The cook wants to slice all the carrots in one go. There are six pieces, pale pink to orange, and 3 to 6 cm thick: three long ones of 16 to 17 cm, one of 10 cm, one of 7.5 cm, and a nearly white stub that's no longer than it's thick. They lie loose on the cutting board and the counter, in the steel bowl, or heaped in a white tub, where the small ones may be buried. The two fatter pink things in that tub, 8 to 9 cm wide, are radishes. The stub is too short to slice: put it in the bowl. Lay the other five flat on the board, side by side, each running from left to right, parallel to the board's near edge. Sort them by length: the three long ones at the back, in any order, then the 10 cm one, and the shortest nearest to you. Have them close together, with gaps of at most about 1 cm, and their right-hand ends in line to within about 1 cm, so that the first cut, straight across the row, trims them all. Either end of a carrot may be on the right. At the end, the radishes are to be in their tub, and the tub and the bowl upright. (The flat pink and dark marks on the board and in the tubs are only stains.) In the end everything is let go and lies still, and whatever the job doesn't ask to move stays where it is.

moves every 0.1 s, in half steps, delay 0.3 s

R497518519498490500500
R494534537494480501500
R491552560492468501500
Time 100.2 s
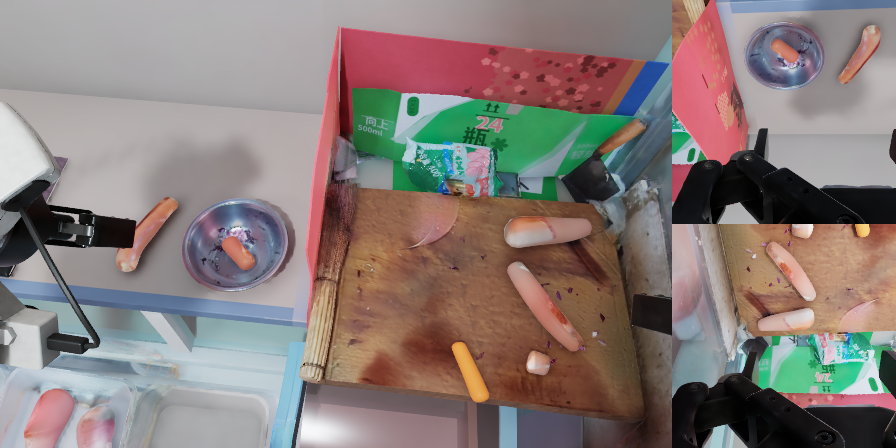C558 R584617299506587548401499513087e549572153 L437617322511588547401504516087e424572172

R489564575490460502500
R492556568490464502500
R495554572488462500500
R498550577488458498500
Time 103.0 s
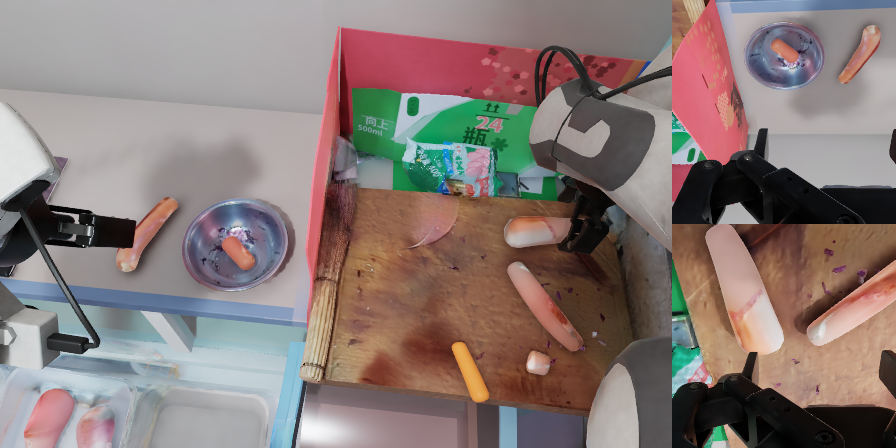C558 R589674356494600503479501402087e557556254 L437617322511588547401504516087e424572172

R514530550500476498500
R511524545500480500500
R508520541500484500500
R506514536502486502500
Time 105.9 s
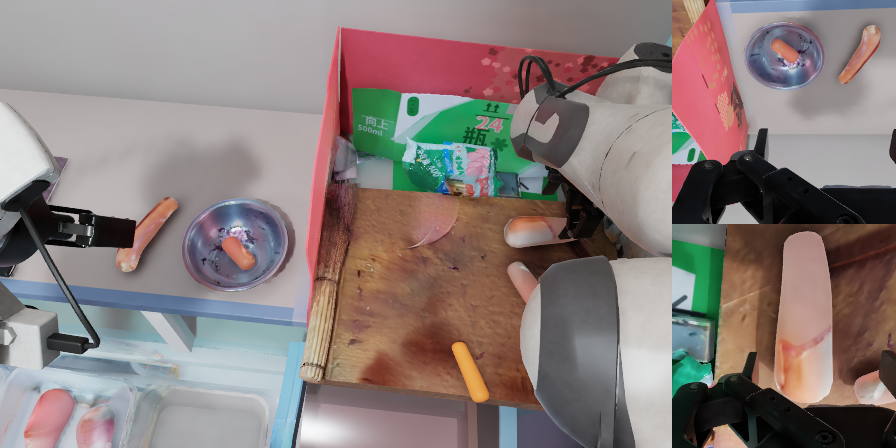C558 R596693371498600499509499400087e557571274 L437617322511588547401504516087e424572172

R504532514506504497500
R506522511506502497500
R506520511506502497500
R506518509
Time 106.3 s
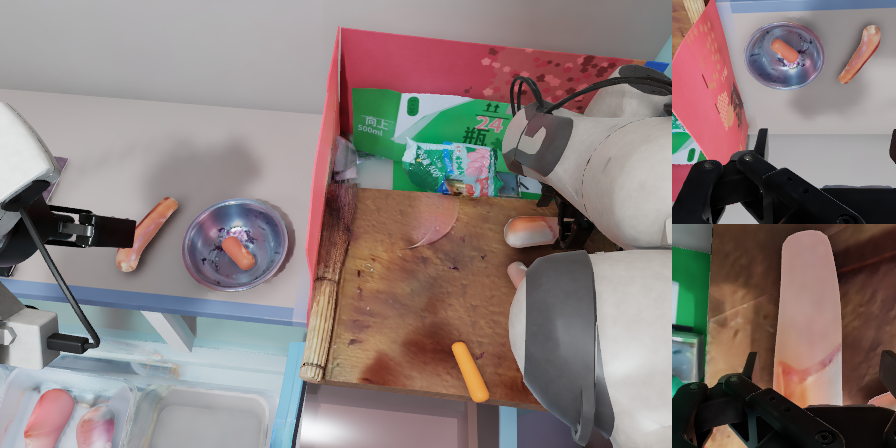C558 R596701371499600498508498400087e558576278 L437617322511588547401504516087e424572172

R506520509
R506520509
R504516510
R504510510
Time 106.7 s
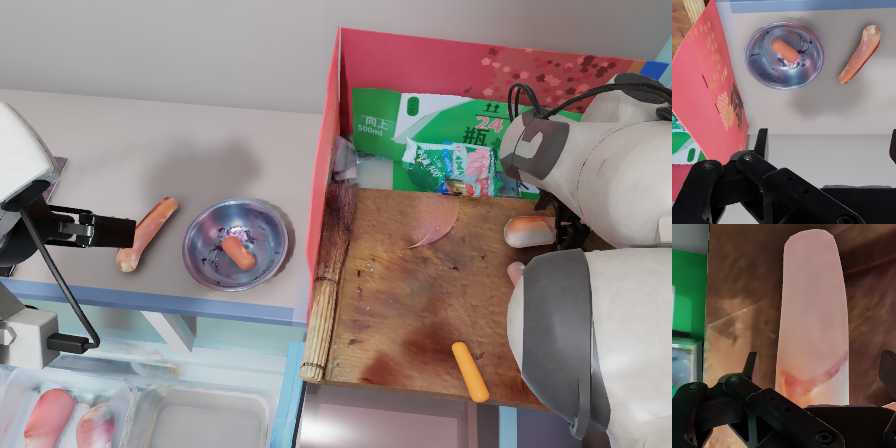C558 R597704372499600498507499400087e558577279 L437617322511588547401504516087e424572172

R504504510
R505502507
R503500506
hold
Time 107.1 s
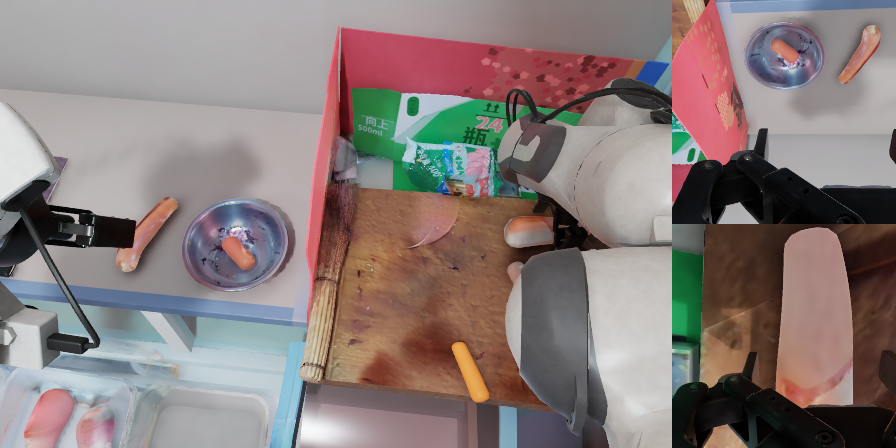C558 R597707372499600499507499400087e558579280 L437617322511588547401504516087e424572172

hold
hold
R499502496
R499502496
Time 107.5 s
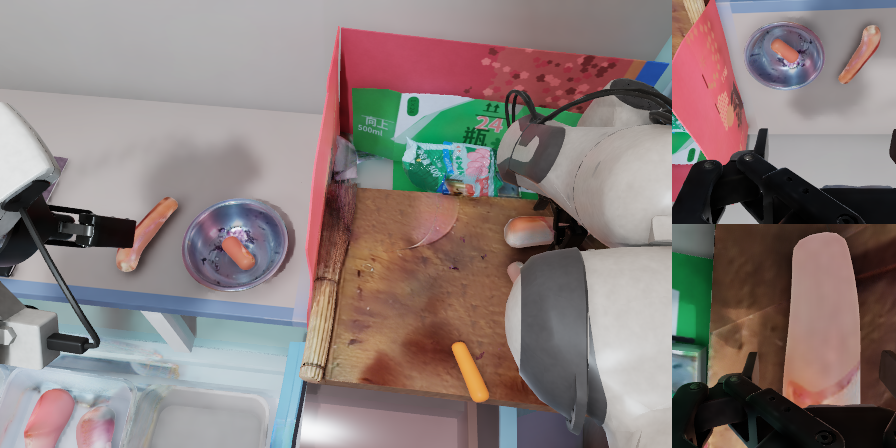C558 R597707373500600501507501400087e558579280 L437617322511588547401504516087e424572172

R499500496
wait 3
R500498498500500500460
R500498498500500500460
R500498498500500500460
R500498498500500500460
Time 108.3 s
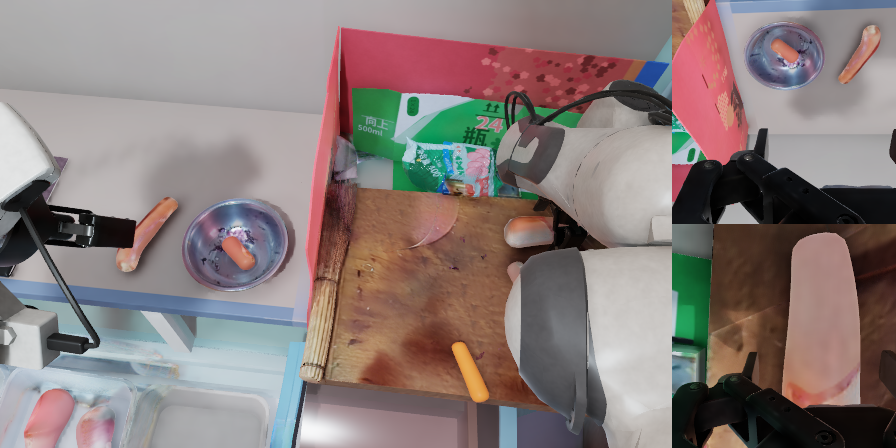C558 R597707373500600501507501400086e558579280 L437617322511588547401504516087e424572172

R500498498500500500460
R500498498500500500460
R500498498500500500460
R500498498500500500460
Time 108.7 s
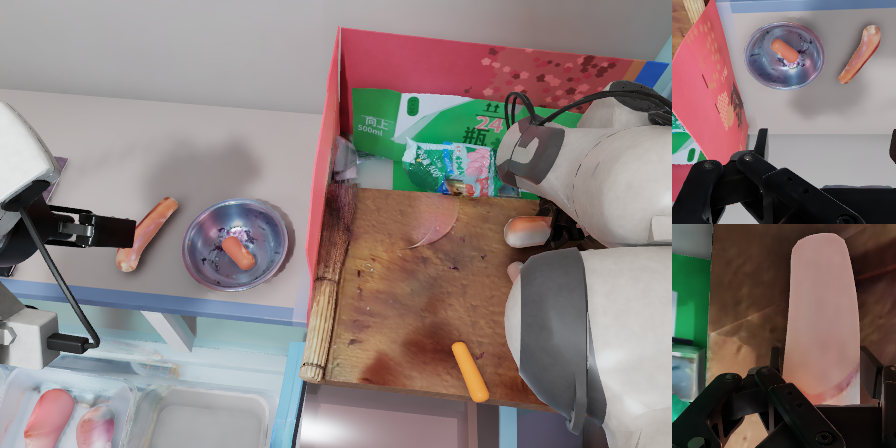C558 R597707373500600501507501400057e558579280 L437617322511588547401504516087e424572172

R500498498500500500460
hold
hold
hold
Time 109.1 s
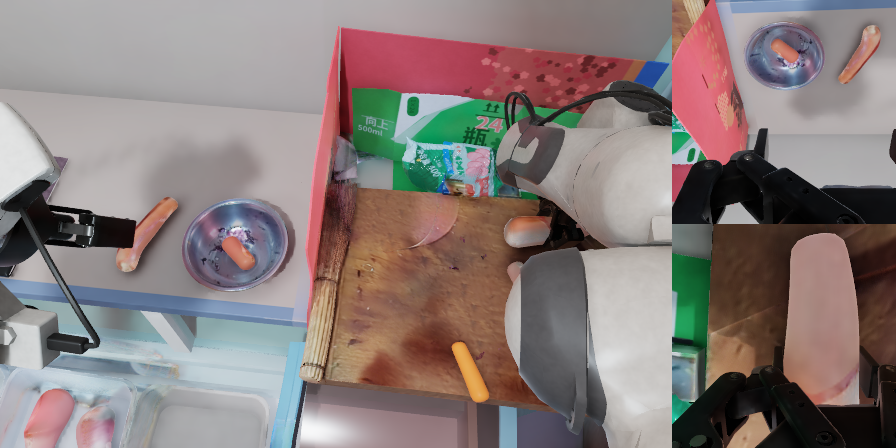C558 R597707373500600501507501400053e558579280 L437617322511588547401504516087e424572172

hold
R488478498
R477460497
R449456498498504500490
R422456496498508500490
R412464492496510499490
R405474489496512499490
R407480486496514499490
R409482488496516499490
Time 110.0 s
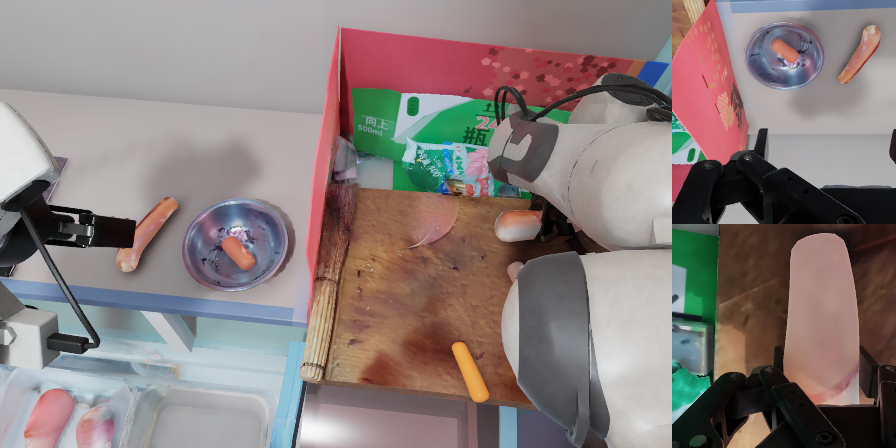C558 R590703374499600502505502400053e556576278 L437617322511588547401504516087e424572172

R411484490498516498490
R412484492498516498490
R412484494497516496490
R412488496499516496490
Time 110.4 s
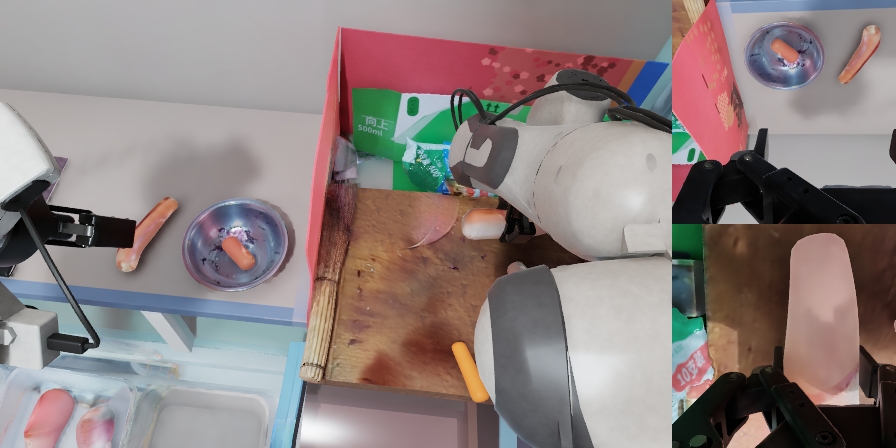C558 R575702372498600501498501400053e550573275 L437617322511588547401504516087e424572172

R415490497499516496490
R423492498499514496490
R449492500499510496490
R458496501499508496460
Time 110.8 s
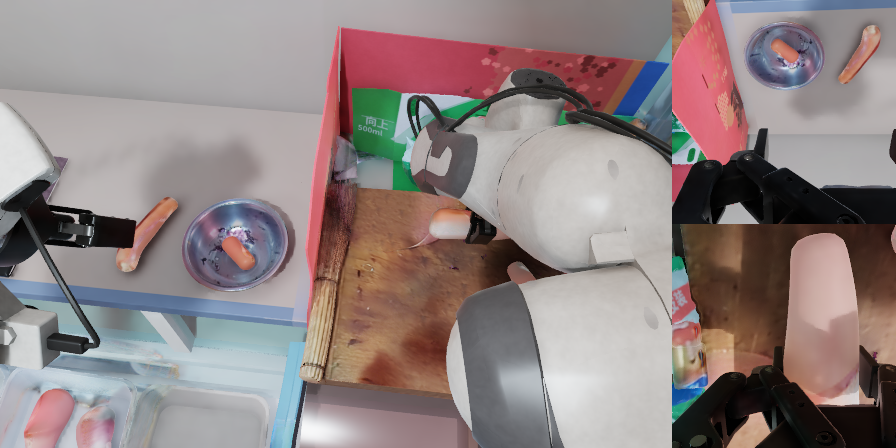C558 R562701372498600500492500400053e546572273 L437617322511588547401504516087e424572172

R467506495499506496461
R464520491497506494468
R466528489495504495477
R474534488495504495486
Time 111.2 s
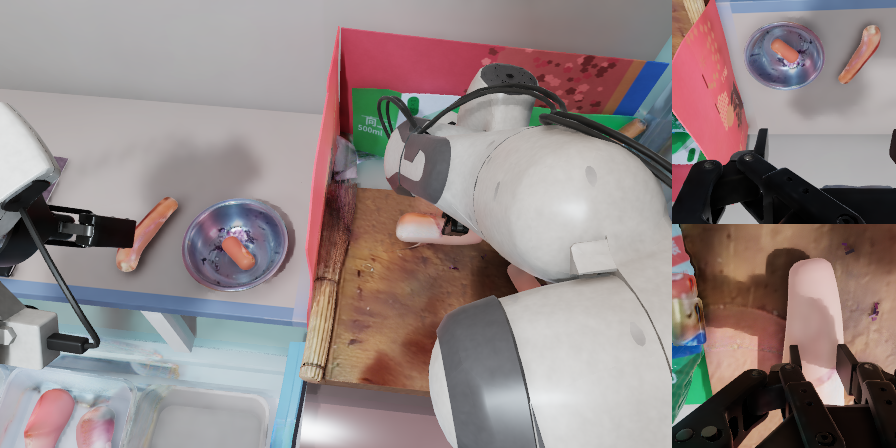C558 R551698372497600502487501401027e543571271 L437617322511588547401504516087e424572172

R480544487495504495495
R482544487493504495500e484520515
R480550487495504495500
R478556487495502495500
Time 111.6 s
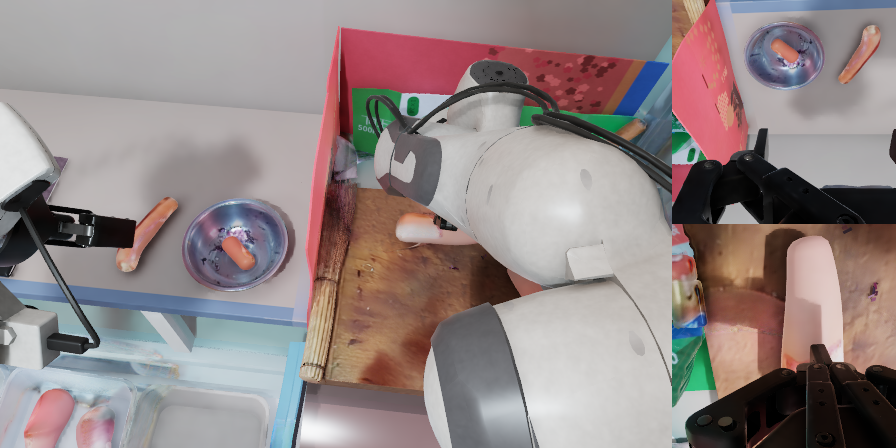C558 R547697372497600503485502401000e542570270 L437617322511588547401504516087e424572172

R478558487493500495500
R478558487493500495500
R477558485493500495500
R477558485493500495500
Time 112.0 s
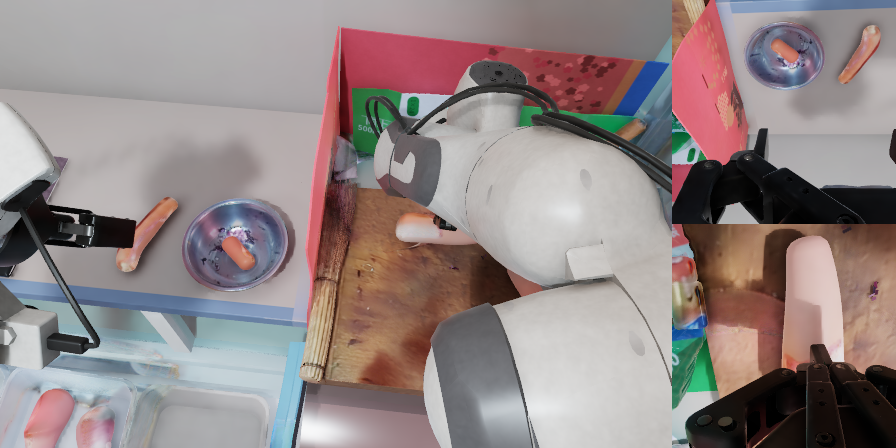C558 R547697373497600503484502401000e542570270 L437617322511588547401504516087e424572172

R477558485493500495500
R477558485493500495500
R477558485493500495500
R477558485493500495500
R477558485493500495500
R477558485493500495500
R477558485493500495500
R477558485493500495500
R477558485493500495500
R477558485493500495500
R500500500500500500500
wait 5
R502474500 L492520513498502500500
R504448497 L484542529494504501500
R521436477500508500500 L477564544490506502500
R537432454498516498500 L471576557488508504500
R552438433495522497500 L468582566487510506500
R557452424493528497500 L468584570485510506500
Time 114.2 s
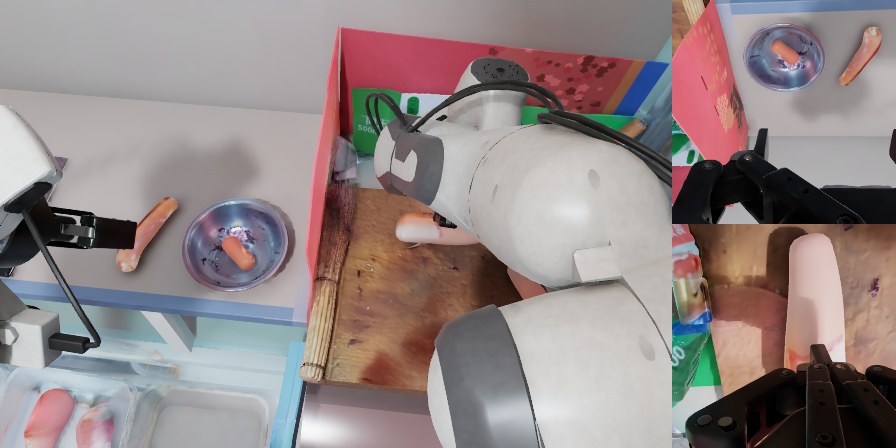C558 R547695373497600504484503401000e542569269 L437619322511588547401504516087e424572172

R552464421493532497500 L468582570483512507500
R548474422493534497500 L469580572483512507500
R535482440495526497500 L477556560487512506500
R532484446496526499500 L475556563487512508500
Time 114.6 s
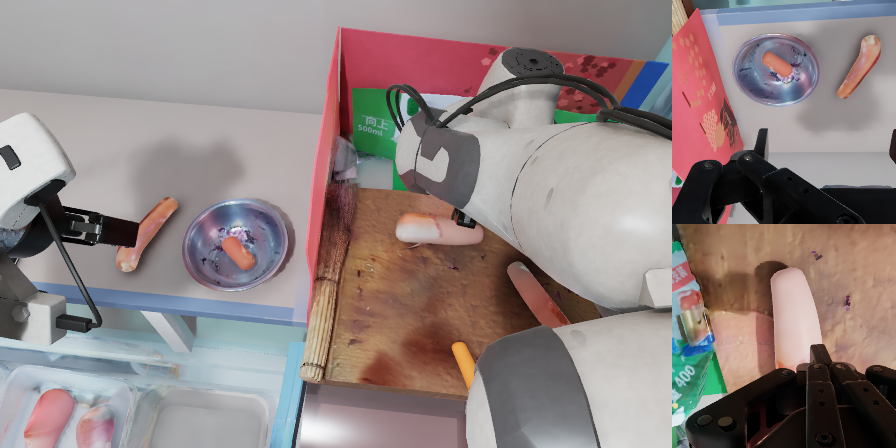C558 R554686367497600505474504404000e546562262 L432632329512590541402504519087e424562184

R535484450497530496500 L476558565487512508500
R543484449497534496500 L470566569485512508500
R534486460499526496500 L477554558487510506500
R534486460499528496500 L475558563487512506500
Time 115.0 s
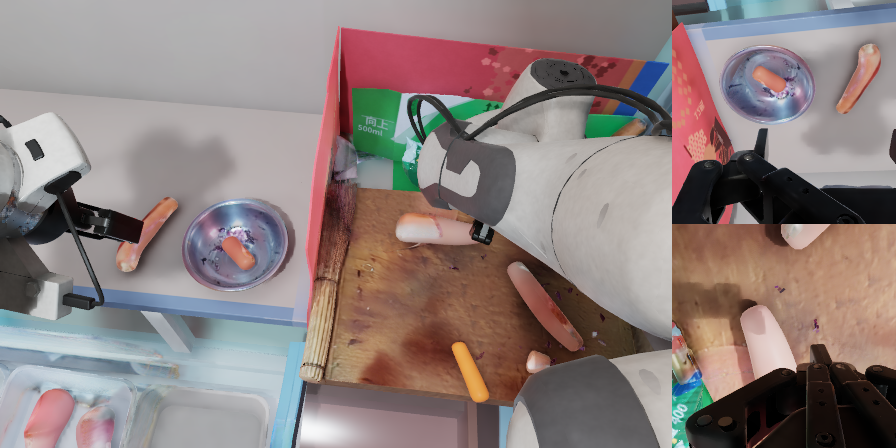C558 R559684358497600503460501408000e548557256 L428642336512593534403504522087e423553198

R536486458499530496500 L474562567487512506500
R541486453499534496500 L473570571485514506500
R533486464500526498500 L479556562487510506500
R535484464502528498500 L478562564487510506500
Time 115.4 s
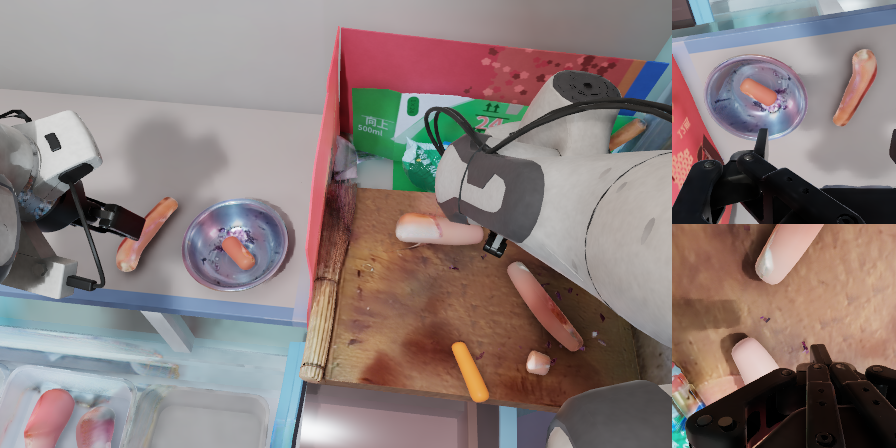C558 R564683352498600502448500415000e551554252 L425651342511596528404503526087e423548213

R537484462502530498500 L476564568487512508500
R542484455499534496500 L473572571487512508500
R531486465500526498500 L477558560489510506500
R533484464500528498500 L475564563489510508500
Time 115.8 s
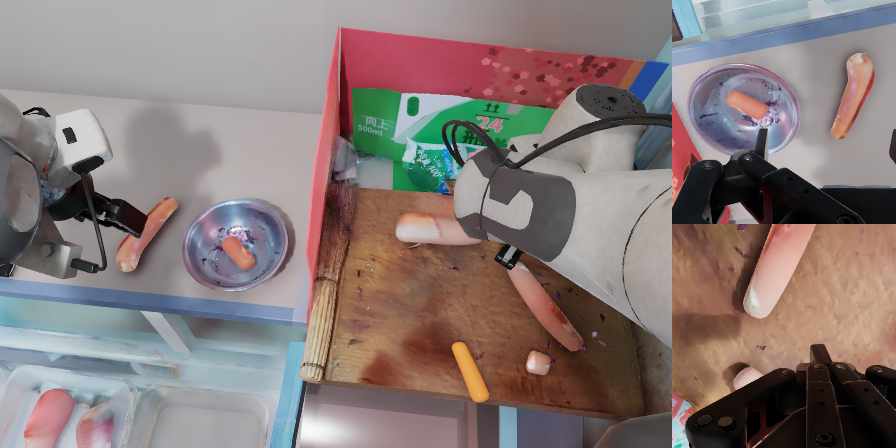C558 R569683346498600501438500422000e553552248 L422659347509597521405503530087e424545227

R537484462502530498500 L474566567489512508500
R542484457500534498500 L471574571487512508500
R533486466502526498500 L475560561489510508500
R535484464502528498500 L473564563489510508500
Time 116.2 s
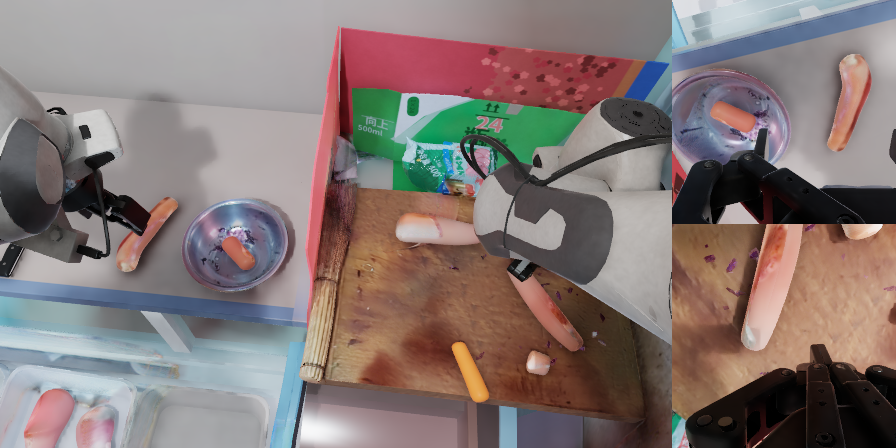C558 R573682340498600501427499431000e556550244 L419668354508599515406502534087e428545242

R540484459502530498500 L474568565489512508500
R544484455500534498500 L472570567489512506500
R539484462500528500500 L476560556489510506500
R537484466502526500500 L477556550489508506500
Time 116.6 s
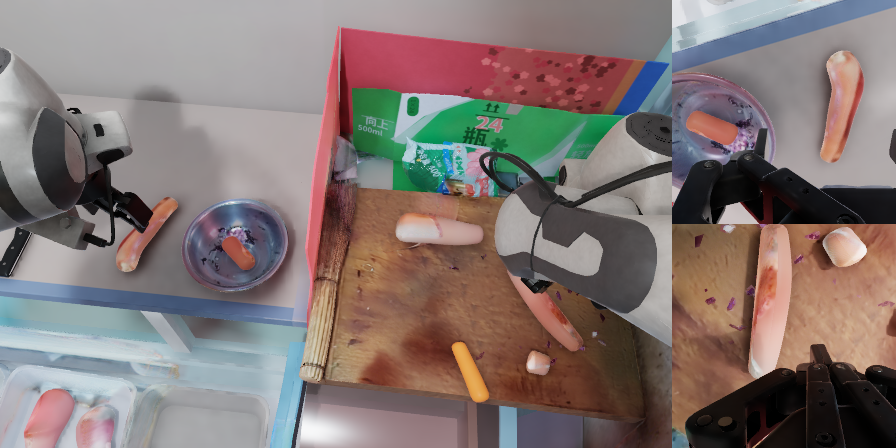C558 R579681333499600500417500444000e560548238 L415678361505599509408501538087e434549259

R535484468502522500500 L483550545490508504500
R536486470500520500500 L486542541492508501500
R534486474500518500500 L487536536492506499500
R531488479500516500500 L491530530492506499500
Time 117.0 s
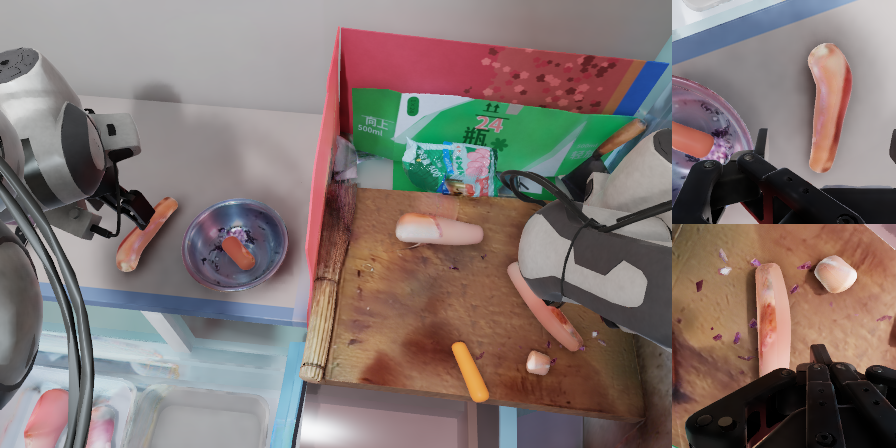C558 R583680328499600500411499454000e563547233 L412686367502600506409499541087e438554270

R529488481500514498500 L494526527494504499500
R526488484500514498500 L496522525496504499500
R526488486500512498500 L497520523495504497500
R526488486500512498500 L497520521495504497500
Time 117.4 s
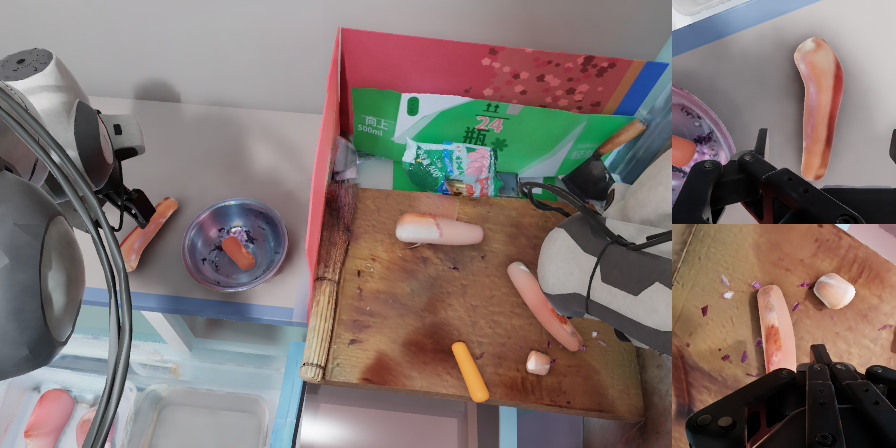C558 R587680323499600500408499461000e567546229 L409692371499600503410498543087e439558278

R526490488500512498500 L497520521495504497500
R525490490500510498500 L499514516495504497500
R521490495500508498500 L502510514495504497500
R518492497 L504506512495504497500
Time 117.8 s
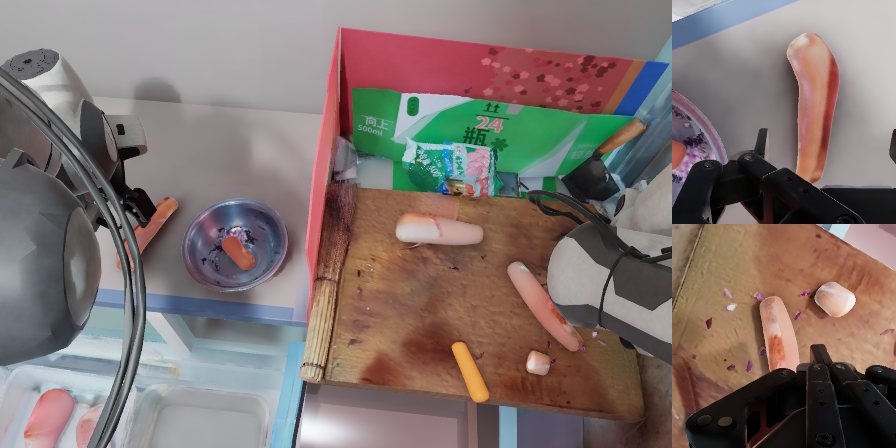C558 R588679321499600500406499465000e568546226 L408694373499600502410498543087e440560281

R516492499 L504504510497504496500
R518492501 L504502510
R518492501 L503502508
R514492502 L503502508
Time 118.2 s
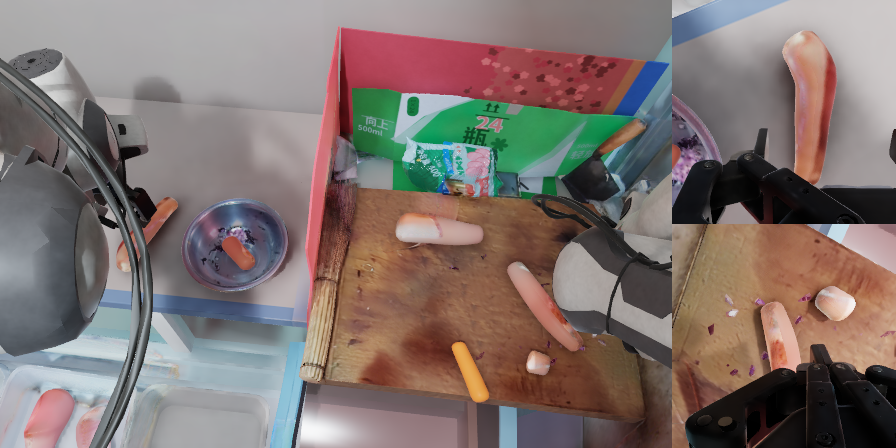C558 R589679320499600500406499467000e569546225 L408695374498600501410498544087e440562282

R509492503 L501504506
R503494504 L501504504
R499496504 L500502500
hold
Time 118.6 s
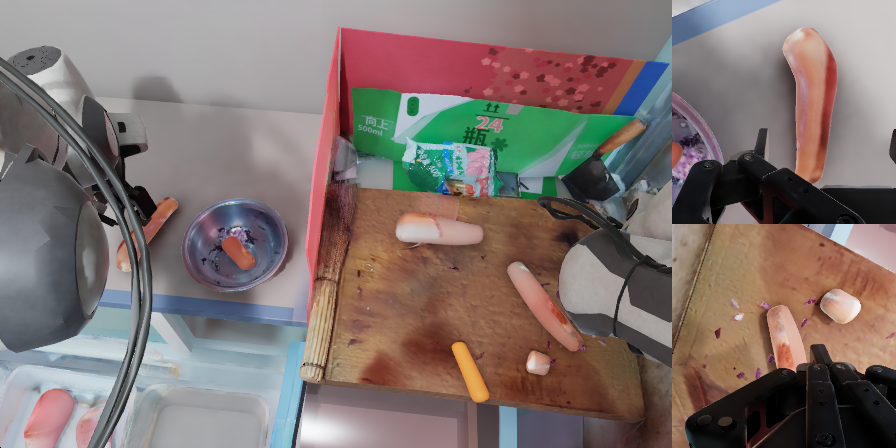C558 R591679320500600501405500469000e569546224 L408696375500600500411500545087e440562283

hold
hold
hold
R504504499
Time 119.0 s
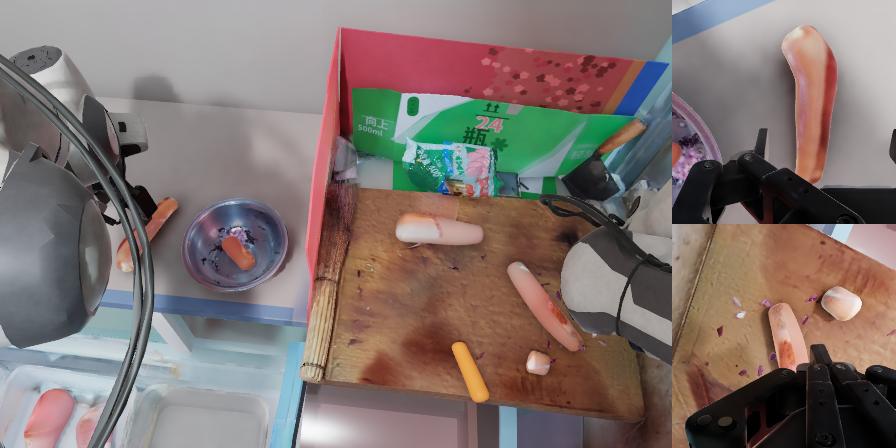C558 R591678320500600501405500469000e570546224 L408696375500600500411500545087e440563284

R502504500
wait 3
L502520498
L502542498
L502564498500502500500
L498574500
L494572503
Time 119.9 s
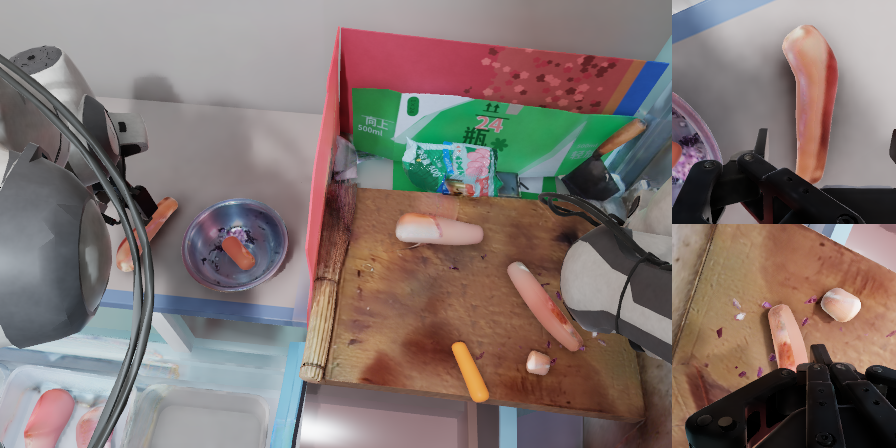C558 R591678320500600500405500469000e569546224 L408696375500600500411500545087e440563284

L493562505
L493550509
L494540511
L494532513
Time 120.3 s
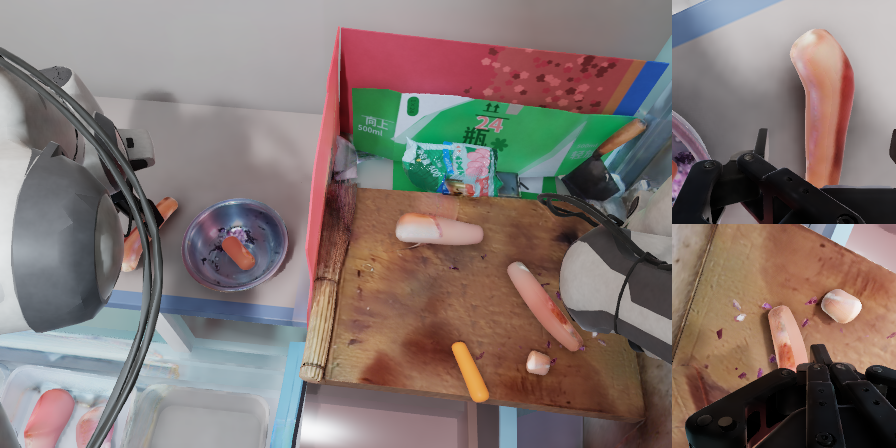C558 R591678320500600500405500469000e569546225 L409704374501600498411502546087e440566288

L494528513
L494528513
L494528513
L494528513
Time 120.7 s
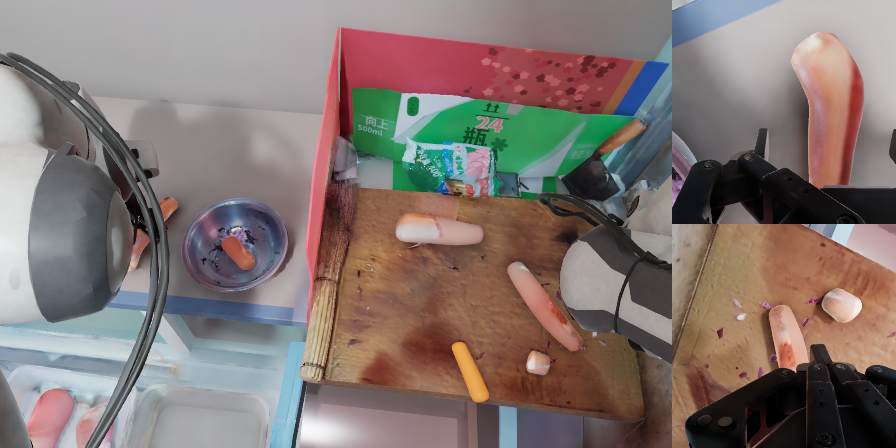C558 R591678320500600500405500469000e569546225 L409711373501600498411502546087e440569291

L494524513
L494518513
L494514511
L494510511
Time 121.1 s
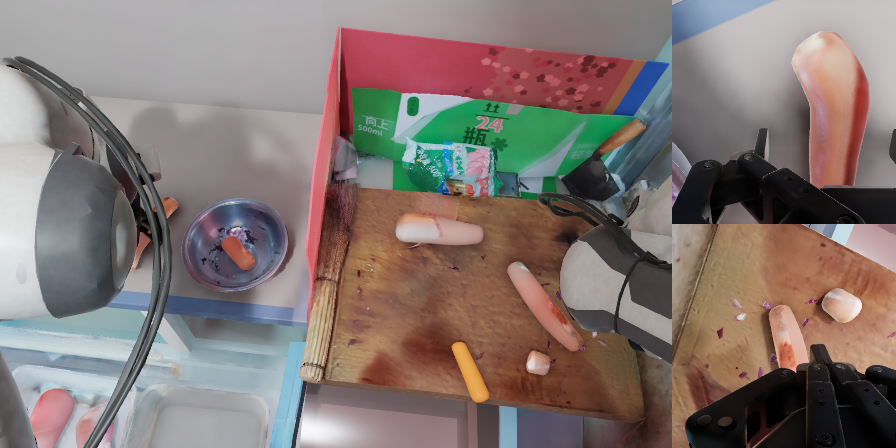C558 R591678320500600500405500469000e569546225 L409713374501600498411502546087e440570292

L494508511
L495508509
L497506507
L499504504
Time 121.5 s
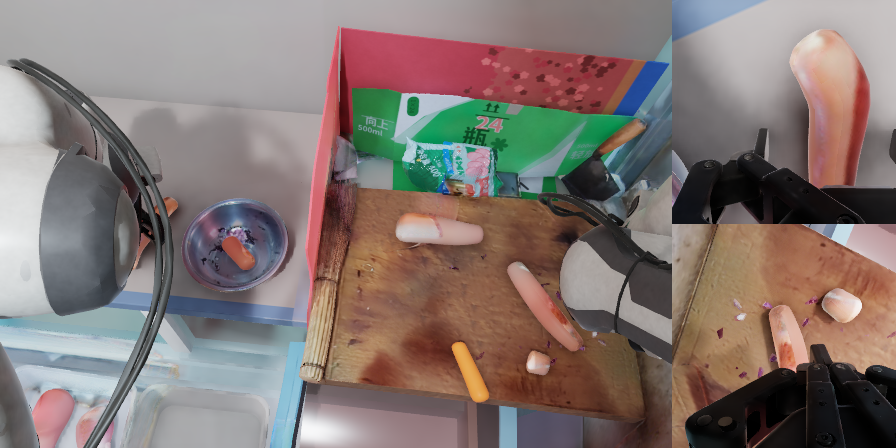C558 R591678320500600500405500469000e569546225 L409714374501600499411501546087e440571293

hold
hold
hold
hold
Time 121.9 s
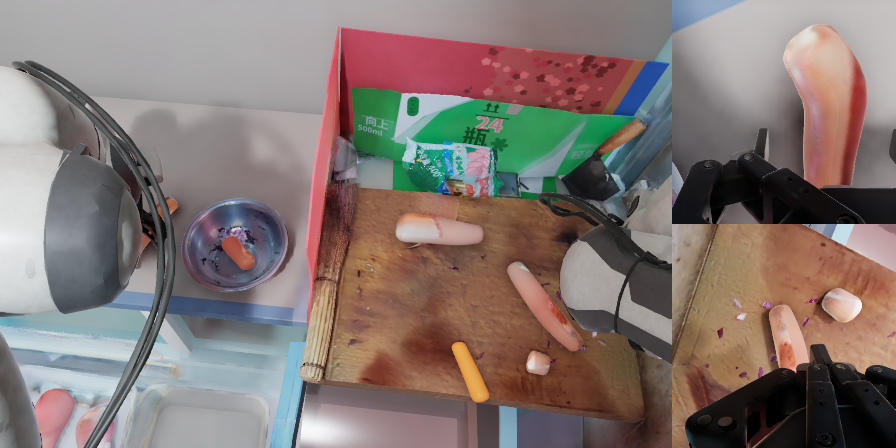C558 R591678320500600500405500469000e569546225 L408715375500600500411500546087e440572294

L500498498500502500460
L500498498500502500460
L500498498500500500460
L500498498500500500460
L500498498500500500460
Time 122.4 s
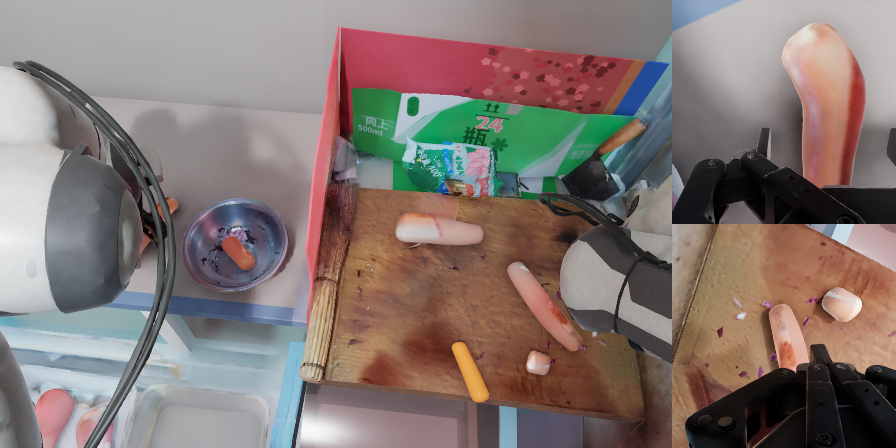C558 R591678320500600500405500469000e569546225 L408715375500600500411500546084e440572294

L502498498500500500460
L502498498500500500460
L502498498500500500460
L502498498500500500460
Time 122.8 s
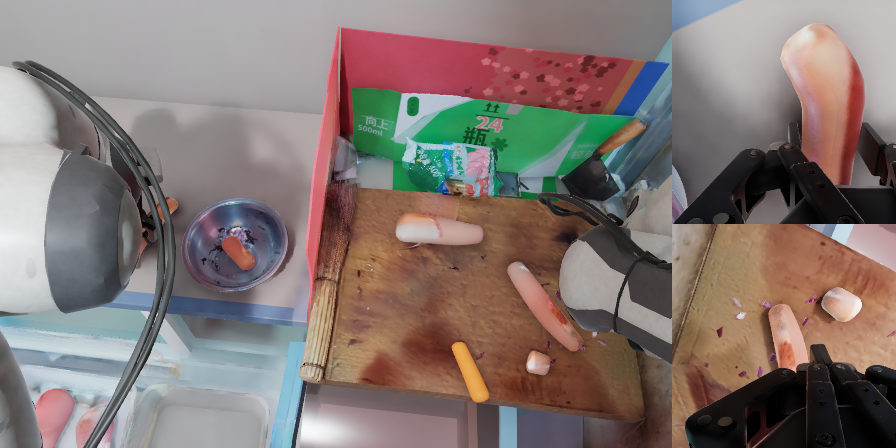C558 R591678320500600500405500469000e569546225 L408715375500600500412500547044e440572294

L502498498500500500460
hold
hold
hold
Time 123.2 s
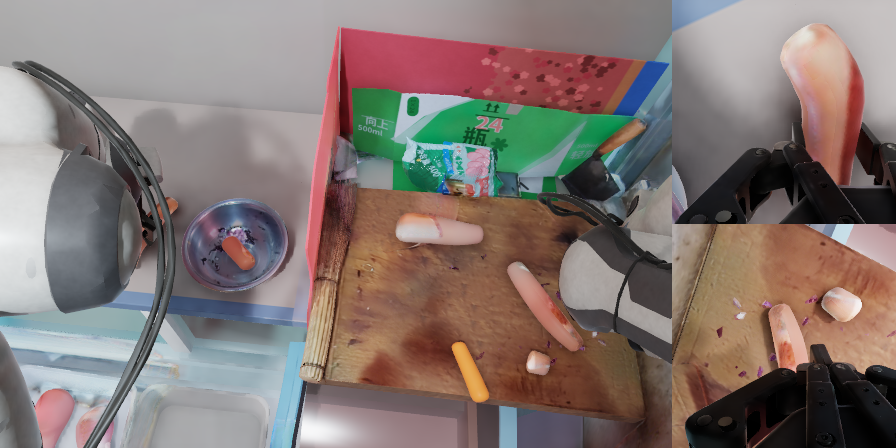C558 R591678320500600500405500469000e569546225 L408715375500600500412500547041e440572293

hold
L502472498
L502444498
L508402497
L515368490
L533346481496488501490
L551340474496478501490
L568344467496470499490
L577354464496466499490
